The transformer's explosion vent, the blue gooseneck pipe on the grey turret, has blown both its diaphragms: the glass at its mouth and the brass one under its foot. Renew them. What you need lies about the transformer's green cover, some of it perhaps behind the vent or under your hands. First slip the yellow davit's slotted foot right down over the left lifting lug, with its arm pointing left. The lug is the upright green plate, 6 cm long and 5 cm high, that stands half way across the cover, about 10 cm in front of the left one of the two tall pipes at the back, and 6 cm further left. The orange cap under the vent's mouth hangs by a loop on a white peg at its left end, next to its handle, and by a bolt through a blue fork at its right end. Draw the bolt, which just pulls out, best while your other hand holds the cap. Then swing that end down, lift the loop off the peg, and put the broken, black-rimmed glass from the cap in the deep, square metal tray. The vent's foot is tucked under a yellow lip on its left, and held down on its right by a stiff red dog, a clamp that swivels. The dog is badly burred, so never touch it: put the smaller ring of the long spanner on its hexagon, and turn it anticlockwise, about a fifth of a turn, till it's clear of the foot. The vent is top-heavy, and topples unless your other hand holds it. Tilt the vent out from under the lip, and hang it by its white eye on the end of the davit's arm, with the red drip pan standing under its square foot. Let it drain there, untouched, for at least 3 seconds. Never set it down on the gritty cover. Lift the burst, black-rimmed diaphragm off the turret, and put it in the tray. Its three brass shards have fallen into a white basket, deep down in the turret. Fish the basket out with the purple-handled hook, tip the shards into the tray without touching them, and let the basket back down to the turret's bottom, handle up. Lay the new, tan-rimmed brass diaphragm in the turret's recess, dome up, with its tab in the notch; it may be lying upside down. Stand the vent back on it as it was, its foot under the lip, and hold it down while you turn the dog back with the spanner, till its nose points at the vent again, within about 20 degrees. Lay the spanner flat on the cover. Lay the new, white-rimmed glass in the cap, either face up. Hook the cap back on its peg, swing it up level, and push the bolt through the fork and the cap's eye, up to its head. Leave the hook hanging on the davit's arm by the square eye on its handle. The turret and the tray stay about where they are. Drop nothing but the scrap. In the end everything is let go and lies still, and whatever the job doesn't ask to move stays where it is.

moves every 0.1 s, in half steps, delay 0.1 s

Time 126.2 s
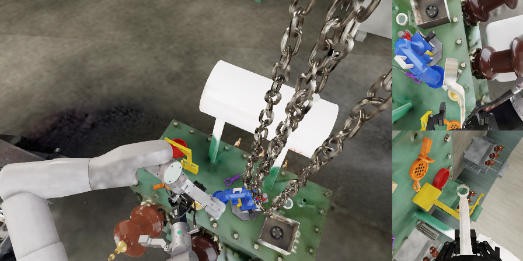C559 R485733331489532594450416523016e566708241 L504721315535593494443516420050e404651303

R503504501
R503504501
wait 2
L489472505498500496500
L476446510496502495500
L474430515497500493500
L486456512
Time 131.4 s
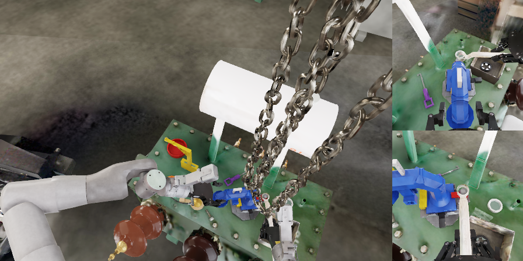C559 R563740307501569573600497501016e576725187 L524727324581557510513500401051e395671300

R499506509499504503490
R498506512500502504490
R496506510500502506490e516490506
R496504510e522484506
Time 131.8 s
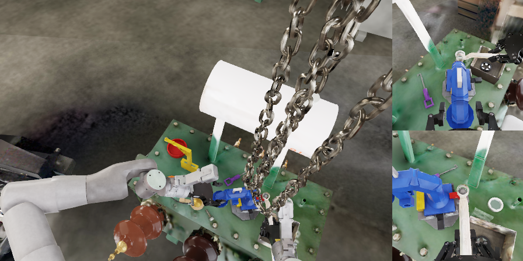C559 R563742308501570572600499499016e578724189 L524727324581557510513500401051e395671300

R500502506
hold
R496498502
R496498502
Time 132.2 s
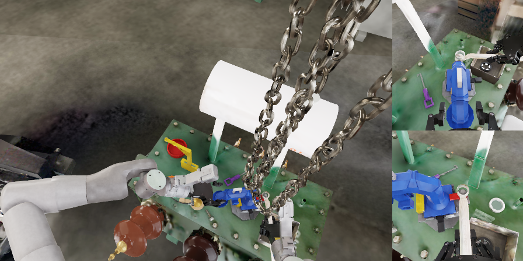C559 R564743309501570572600500498016e580722189 L524727324581557510513500401051e395671300

hold
hold
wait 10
L513512501
L525520503502500499500
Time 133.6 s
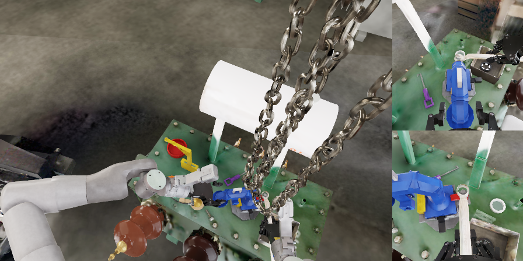C559 R563742309501569572600500498016e580722189 L524727325581557511513500401051e396671300

L529524501
L520518501
L515514500499500498500
L514512503
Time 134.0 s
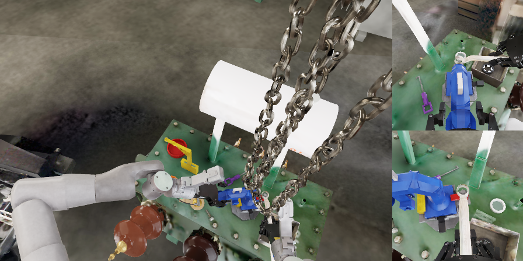C559 R563742309501569572600500499016e580722189 L529730325582557511513500401051e400673303

L512514502
L511510500
L511510500
L511510500
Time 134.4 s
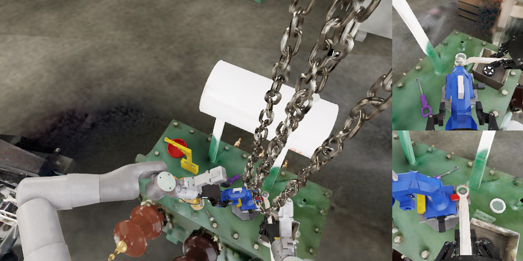C559 R563742309501569572600500499016e580722189 L531732326582556511513500401051e402674304

L511510500
L507506501
L503504501
hold
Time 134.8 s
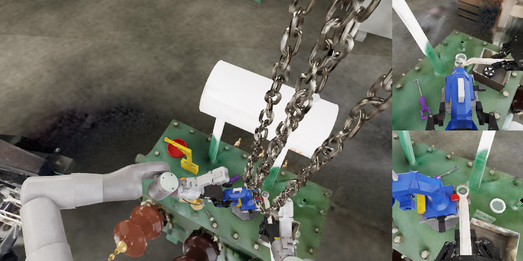C559 R563742309501569572600500499016e580722189 L533734326582556511513500401051e404674304

hold
hold
hold
L502500499500500500460
L502500499502500499460
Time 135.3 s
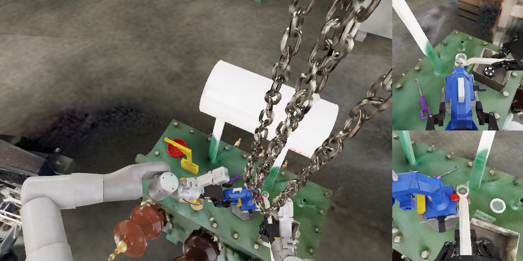C559 R563742309501569572600500499016e580722189 L533734326582556511513500401045e404674304

L500500500502498499461
L498500501501498502468
L498500501500500500468
L498500501500500500468
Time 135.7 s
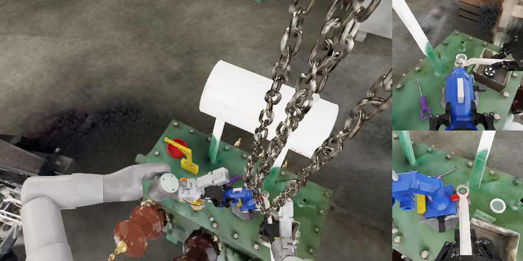C559 R563742309501569572600500499016e580722189 L533734326582556511513501401032e404674305

hold
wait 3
R504506498498500501490
R507514497
R508514499
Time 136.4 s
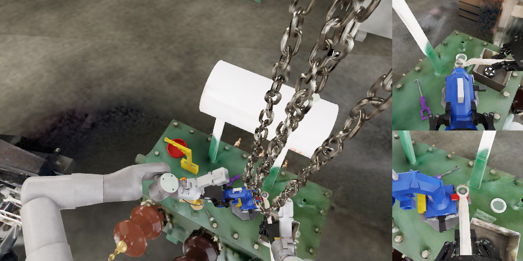C559 R563743309500569572600501499016e581722189 L533734326582556511513501401032e404674304

R506512498e534472499
R500508500e538470504
R509504501
R508502503
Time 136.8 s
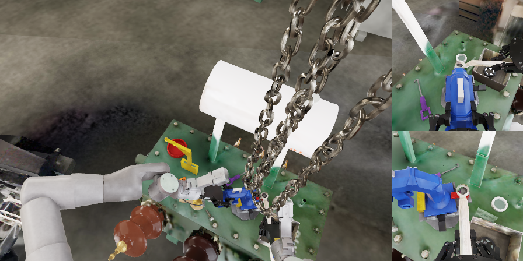C559 R563745309500570572600501499016e586718189 L533734326582556511513501401032e404674304

R510504504e525478507
R504502505496500500490e527476513
R502500504492500497490
R502494506493500499490
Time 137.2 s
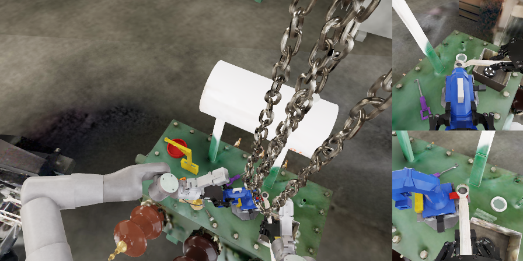C559 R564745310500571570600501499016e589715190 L533734326582556511513501401032e404674304

R506494504492500501490e518482523
R503490503489500500490e523476529
R503490503488500496490
R501492502493500499490
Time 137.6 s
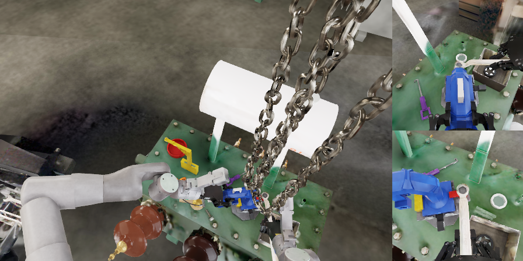C559 R564744310500576565600501499016e591712195 L533734326582556511513501401032e404674304

R497498499e519476505
R501504497e530466500
R504504500
R504504500
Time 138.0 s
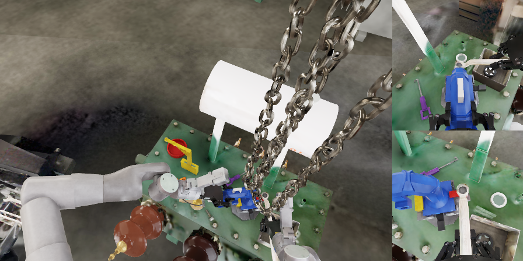C559 R564744310500577564600501498016e594709197 L533734326582556511513501401032e404674304

Re507492501
hold
hold
hold
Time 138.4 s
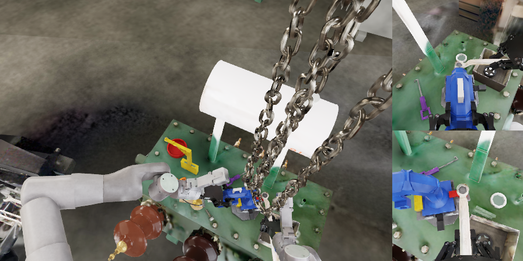C559 R564744310500577563600501499016e596707197 L533734326582556511513501401032e404674304

hold
R511502500497484497490
R520504502496470495490
R527502502497466497490
R528500504497466499490e544420497
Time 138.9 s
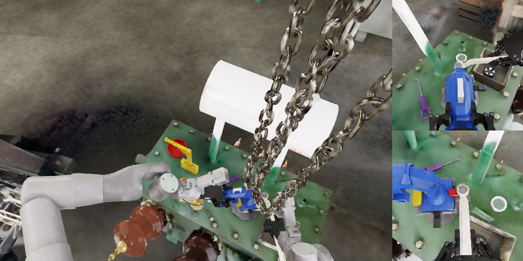C559 R567745310493578562599499513016e599702197 L533734326582556511513501401032e404674304

R528500506500464500490e539422501
R531498507499464498490
R529498507499466498490
R528498510500466500490
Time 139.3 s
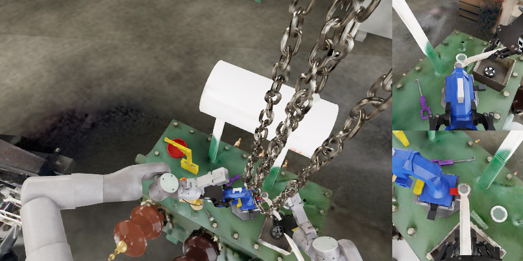C559 R571745312477578558592499539017e605689197 L533734326582556512513501401032e404674304

R527498513498466501490
R528498515498466501490
R525498518500464500490
R524498521500466500490
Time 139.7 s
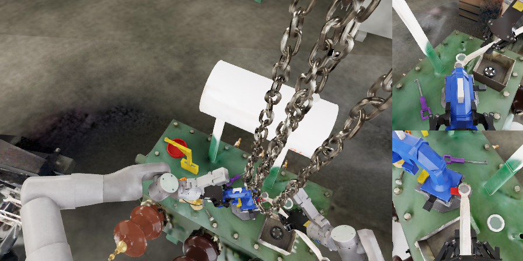C559 R576745314462578549579500562017e607683203 L533734326582556511513501401032e404674304

R522498521500466500490
R521498524500466500490
R519498525500466500490
R517498525500464500490
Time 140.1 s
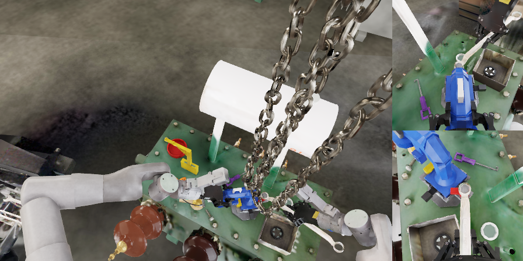C559 R581745317450578538560500580017e604681215 L533734326582556511513501401032e404674304

R514498529499464498490
R512498530499466498490
R504498514500490500490
R495498498500514500490
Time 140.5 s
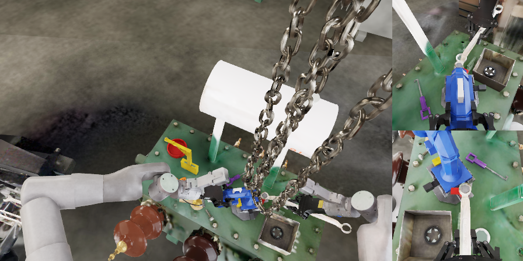C559 R583745322443578526540499591017e598680229 L533734326582556511513501401032e404674304

R490498487500520500490e536480446
R491498482500520500490e532478448
R493486488499510498490
R497476493
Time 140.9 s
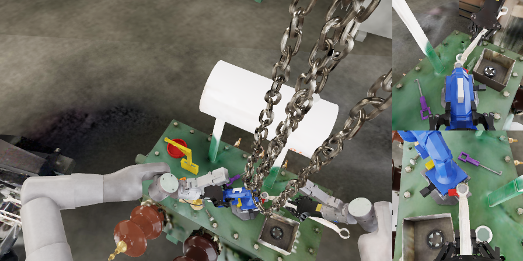C559 R582745320447579533552499585016e602678223 L533734326582556511513501401032e404674304

R497472499
R498470501
R499478503
R499488503
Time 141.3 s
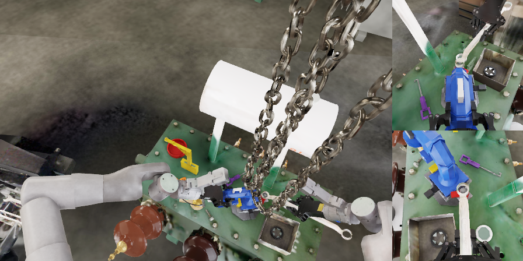C559 R582740319447579532552500585016e603676221 L533734326582556511513501401032e404674304

R499496503
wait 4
R493496494500516500490
R488496486499532498490
R482500473497536499490
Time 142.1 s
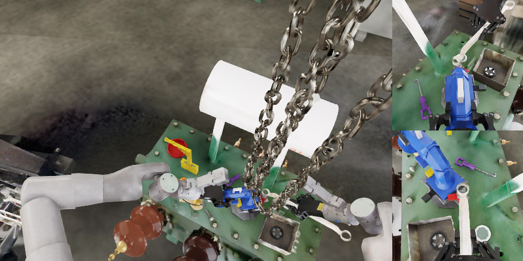C559 R581738320451579537559499580016e605675218 L533734326582556511513501401032e404674304

R479502470497536499490
R477504471499536498490
R473504472500536500490
R471506473498536501490
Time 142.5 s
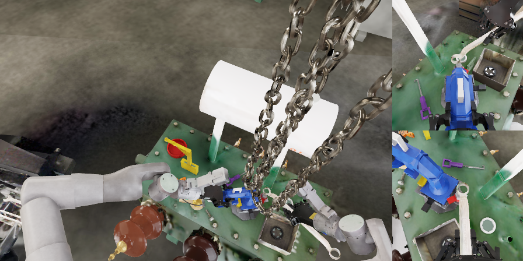C559 R578738316464579549580499560016e608677206 L533734326582556511513501401032e404674304

R470506475498536501490
R467506479498536501490
R466508480498536501490
R463508483498536501490
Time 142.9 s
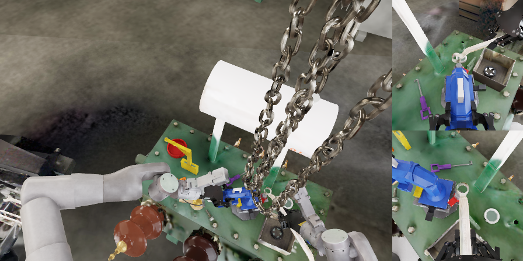C559 R573737313480579557594499535016e608682200 L533734326582556511513501401032e404674304

R460508486498534501490
R460510488504532500490e490528502
R463512489509526501490e493518499
R474514489504518500490
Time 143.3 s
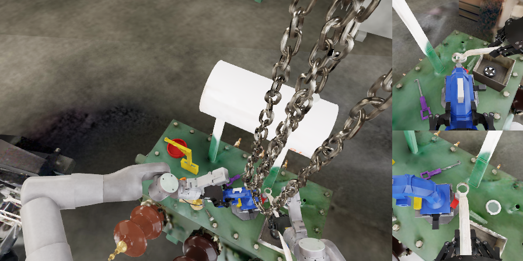C559 R567738311495578562600499509016e605689199 L533734326582556511513501401032e404674304

R481514491504512500490
R484514494507510501490
R487518490507510501490
R488518492506510500490
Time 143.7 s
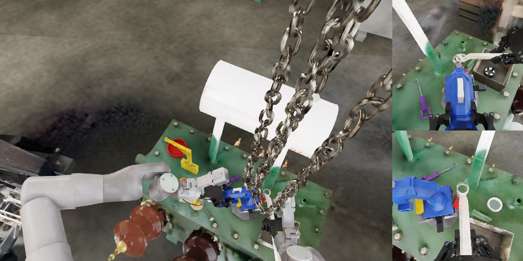C559 R565740310502575566600499498016e604692199 L533734326582556511513501401032e404674304

R491518493504506500490
R491516495
R496510495
R499504498
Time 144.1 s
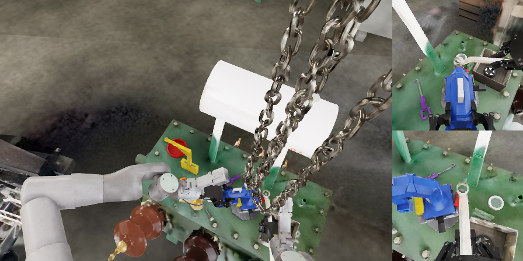C559 R563742309504573568600500495016e603694197 L533734326582556511513501401032e404674304

R499502498
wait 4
R498510496
R500516494499500498490
R498516494
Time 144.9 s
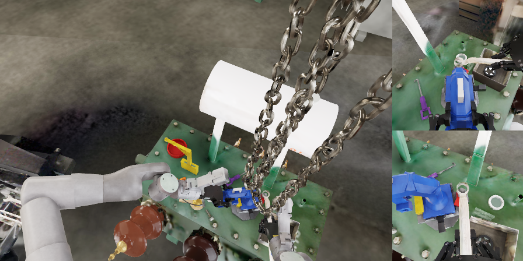C559 R563743309504573568600499495016e603695197 L533734326582556511513501401032e404674304

R499510498
R498504501
R497504503
R502504504
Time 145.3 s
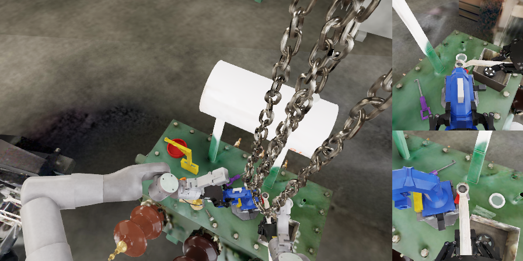C559 R563745309504573568600499495016e603695197 L533734326582556511513501401032e404674304

R506502504
R502500504497500499490
R498498505496500500490
R500494506493500499490
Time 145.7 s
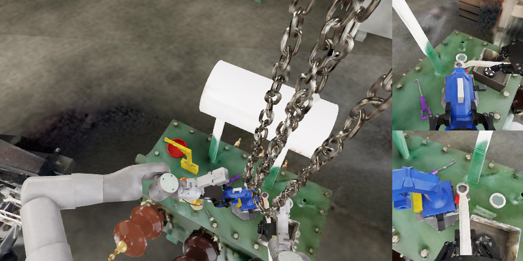C559 R563745309504574567600499495016e603695198 L533734326582556511513501401032e404674304

R507492506491500499490
R504490505489500500490
R502488504487500501490
R498492501493500499490
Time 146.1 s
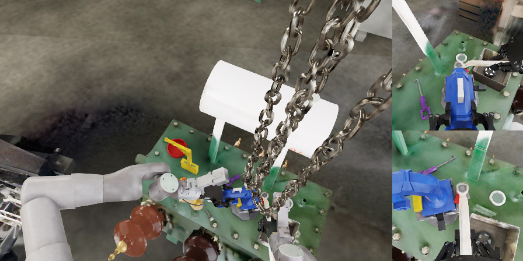C559 R563744310504579562600499495016e602695202 L533734326582556511513501401032e404674304

R497498497
R499502498
R502506499
R502506499
